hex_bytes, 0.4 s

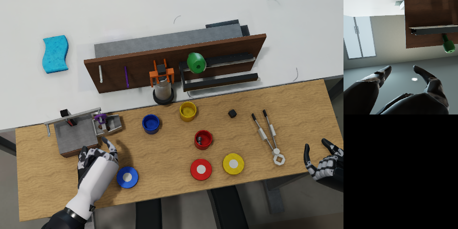R 341 863 207, -31 7 95, -95 -5 -31, 35, tips 6 94 173, 8 147 187, -6 95 121, -25 98 124, -43 98 120. L -185 881 210, -41 35 84, 88 -7 46, 38, tips 4 110 164, 5 172 168, 14 112 108, 34 115 106, 51 120 104. Camera 1021, 0 95 31, 100 0 0

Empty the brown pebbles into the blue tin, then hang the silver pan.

80E8058048008008009008008008008008008008008008008008008008008008007889139187E99ED8FB9A9800800800800800800800800800800800800800800800
